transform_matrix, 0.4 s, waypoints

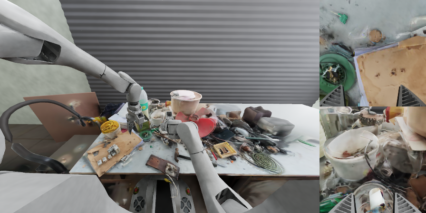R 371 -19 117, 81 7 -58, 9 -100 0, 53. L 276 210 136, 13 11 -99, -64 76 0, 77. Base. Camera -235 25 598, 89 1 -46, 2 -100 1
right matrix: 0.576 0.089 0.813 0.371 0.047 -0.996 0.075 -0.019 0.816 -0.005 -0.578 0.117; gripper: 0.053
left matrix: -0.753 -0.645 0.131 0.276 -0.636 0.765 0.107 0.210 -0.169 -0.002 -0.986 0.136; gripper: 0.077
base: 0.000 0.000 0.000

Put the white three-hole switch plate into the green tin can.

right matrix: 0.575 0.088 0.813 0.371 0.048 -0.996 0.074 -0.019 0.817 -0.003 -0.577 0.117; gripper: 0.055
left matrix: -0.731 -0.681 0.049 0.195 -0.679 0.732 0.047 0.228 -0.068 0.001 -0.998 0.117; gripper: 0.082
